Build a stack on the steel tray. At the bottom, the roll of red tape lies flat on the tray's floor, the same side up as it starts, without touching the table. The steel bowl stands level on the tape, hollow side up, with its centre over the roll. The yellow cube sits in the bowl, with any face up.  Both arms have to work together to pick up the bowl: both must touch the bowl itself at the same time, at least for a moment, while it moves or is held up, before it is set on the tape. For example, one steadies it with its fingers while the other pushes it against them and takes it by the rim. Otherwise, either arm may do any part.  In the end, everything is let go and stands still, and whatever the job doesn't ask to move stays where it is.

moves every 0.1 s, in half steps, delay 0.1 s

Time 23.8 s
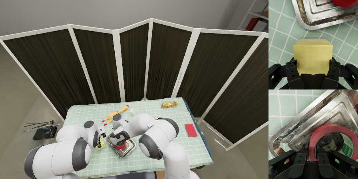C545 R467782370498600497510497401014e531642313 L422777355501600498550498413057e431625286

R501514514508500497490 L490514499
R501510514508500497490 L490510499
R501510514508500495490 L490508499
R501510514508500495490 L490508499
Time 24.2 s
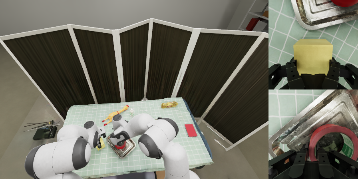C545 R467783370498600497510497401014e531642313 L422778355501600498549498413057e431626287

R499508512506500497490 L492508497
R497508508 L494508496
R500506504 L498506496
R502506504
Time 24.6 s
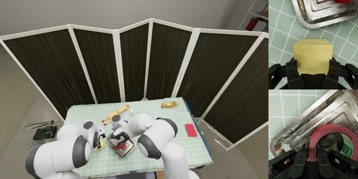C545 R467784371500600500510500401014e530643313 L421779355501600500548499412057e430626288

R502506502
R502506502
R502506502
R502506500500500500518 L500498498500498500528
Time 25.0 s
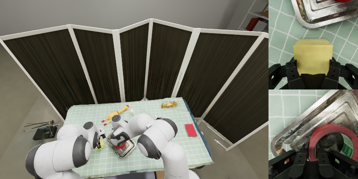C545 R467784372500600500510500401014e530643313 L421780355501600500548499412057e430626288

R502506500500500500518 L500498498500498500528
R502506500500500500518 L500498500500498500528
R502504500500500500510 L500498500500498500521
L500496500500498500509
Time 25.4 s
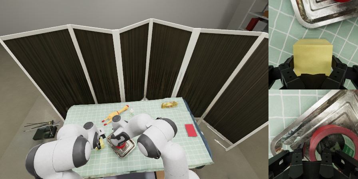C545 R467785372500600500510500401032e529643314 L421780355501600499548499412080e430626288

R498492498
R498490498
R500492498
R500492496
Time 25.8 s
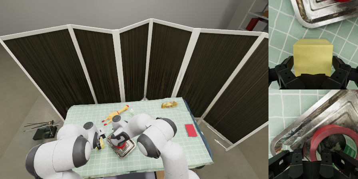C545 R467785372500600500510500401032e529644314 L421780355501600499548499412085e430626288

R502492496
R502494496
R502494496
R502472496 L502480500
R502450496 L502462500
R504418494496504500500 L502432500
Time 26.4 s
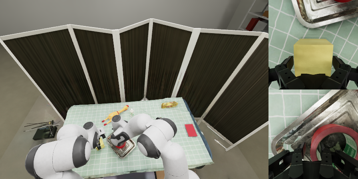C545 R467784373500600501510501401032e530643313 L421779355500600500548499413085e430626287

R507392491494510501500 L504410500
R533390487485524509500 L536400503502502500500
R559398485479534516500 L570400506
R586432483476536518500 L600428506502506498500
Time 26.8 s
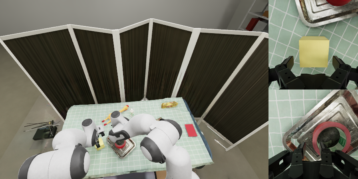C545 R467770373499600499503499400032e534637308 L421768356499600499548500412085e433623277

R602466482478534518500 L618458506500508496500
R596488478481530516500 L612482503498510496500
R591500471481530516500 L608498503498510496500
R585502471481530516500 L606504505496510496500
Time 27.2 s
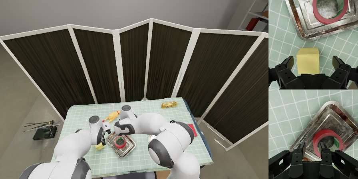C545 R480763374490599492485490402032e542632302 L435760357498600501544502410085e437622267

R579500472481528516500 L602504506497510494500
R580496477481528516500 L605504511497510494500
R584494479482530519500 L609504515497510494500
R580494481482528519500 L609506515497510494500
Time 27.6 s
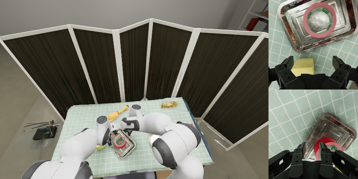C545 R492764373483597485470481406032e546630300 L448760357498600502539502408085e439622267

R584494481484528519500 L613508517495510494460
R584494481484530519500 L617512516495510494460
R580494481484530519500 L613512517493510493460
R580492481484530519500 L615514516493510493472
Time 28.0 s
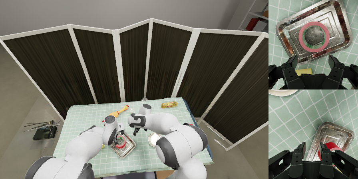C545 R505764373474595481458471414032e550629299 L461759358498600503533504406061e441623269

R580492483484530519500 L617514516493510493486
R576492484486530519500 L613514515493510493500
R576492484486530521500 L613514515492512495500
R576492484486532521500 L615514516492512495500
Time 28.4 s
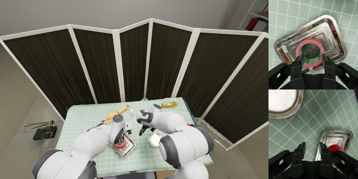C545 R518764372465591479447462425032e554628298 L476759360500600503528503404040e443623273

R571492486486530521500 L609514515494512498500
R573492488486530521500 L611516515494512498500
R573492488488532521500 L613516515494514500500
R569492490488530521500 L609516515494514500500
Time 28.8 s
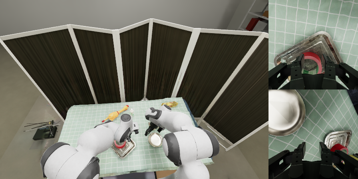C545 R530764371457587477438453437032e558628298 L490759361501600503523503403040e444624278

R569494492488532523500 L611518515494514500500
R569496494488532523500 L613520515494514498500
R567498496490532521500 L609522515492512497500
R568504500490532521500 L611530513492512499500
